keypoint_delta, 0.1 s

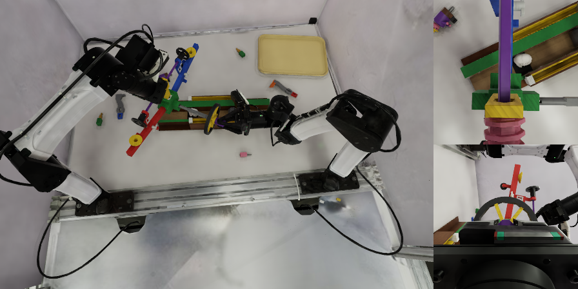R 4 700 342, -100 0 -8, 0 -100 1, 21. L -181 616 404, 17 91 38, 91 0 -41, 18. Camera 885, -1 93 36, 100 2 0

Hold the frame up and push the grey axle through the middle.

R495500502500481500500523500 L500500500483500507516500493
